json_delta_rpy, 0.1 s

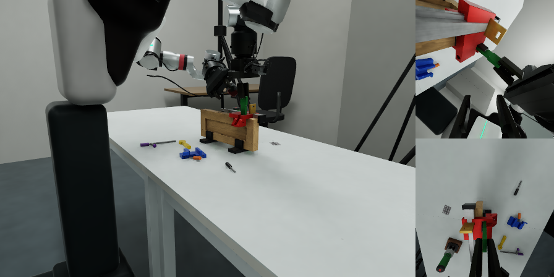R 361 -54 213, 3 -18 -98, -99 -14 -1, 7. L 322 18 226, -13 -91 -40, 50 -41 76, 40. Camera -296 -916 328, 49 83 -25, 86 -51 0

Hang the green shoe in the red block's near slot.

{"right": {"position": {"x": 0.0, "y": -0.6, "z": -6.3}, "grip": 0.00}, "left": {"grip": 0.78}}
